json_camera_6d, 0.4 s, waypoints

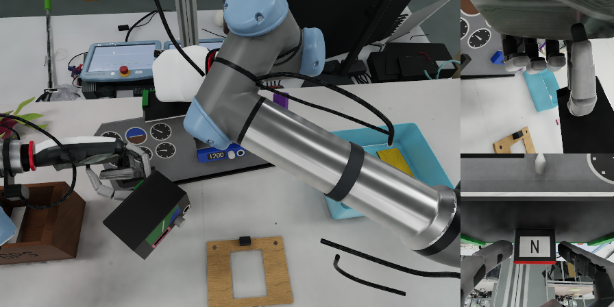R -123 -157 761, -12 -3 99, -98 18 -11, 52, tips -5 68 239, -3 143 228, -24 81 150, -42 83 144, -64 89 139. L -176 65 586, 78 62 -8, 60 -70 38, 23, tips 6 94 229, 2 138 222, 19 91 151, 38 92 152, 53 88 141. Camera 794, 1 -53 -85
{"right": {"position": [-0.123, -0.157, 0.761], "rotation": [0.175, 0.983, 0.052, -0.977, 0.180, -0.112], "gripper": 0.052, "thumb": [-0.005, 0.068, 0.239], "index": [-0.003, 0.143, 0.228], "middle": [-0.024, 0.081, 0.150], "ring": [-0.042, 0.083, 0.144], "little": [-0.064, 0.089, 0.139]}, "left": {"position": [-0.176, 0.065, 0.586], "rotation": [-0.181, 0.349, 0.919, 0.598, -0.703, 0.385], "gripper": 0.023, "thumb": [0.006, 0.094, 0.229], "index": [0.002, 0.138, 0.222], "middle": [0.019, 0.091, 0.151], "ring": [0.038, 0.092, 0.152], "little": [0.053, 0.088, 0.141]}}

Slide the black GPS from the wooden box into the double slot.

{"right": {"position": [-0.123, -0.157, 0.761], "rotation": [0.175, 0.983, 0.050, -0.977, 0.180, -0.112], "gripper": 0.062, "thumb": [-0.005, 0.069, 0.239], "index": [-0.004, 0.143, 0.228], "middle": [-0.024, 0.081, 0.150], "ring": [-0.042, 0.083, 0.144], "little": [-0.064, 0.089, 0.139]}, "left": {"position": [-0.154, 0.064, 0.587], "rotation": [-0.143, 0.443, 0.885, 0.580, -0.687, 0.438], "gripper": 0.000, "thumb": [0.006, 0.094, 0.229], "index": [0.002, 0.138, 0.222], "middle": [0.018, 0.091, 0.151], "ring": [0.038, 0.092, 0.152], "little": [0.053, 0.088, 0.140]}}
